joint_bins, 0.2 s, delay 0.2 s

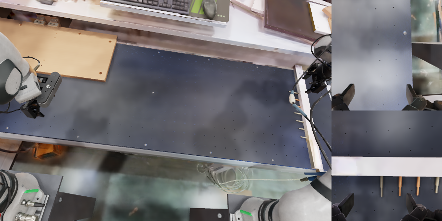R joints -9 48 -22 -84 21 129 55, 644 -778 80, 2 -1 -100, -100 8 -2, 88. L joints 17 -23 -28 -170 -20 149 102, 315 419 130, 0 -1 -100, -100 9 0, 89. Camera 0 1 838, 46 -6 -89, 9 -99 11

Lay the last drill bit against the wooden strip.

133 116 126 114 124 132 131 255 128 128 128 128 128 128 128 255
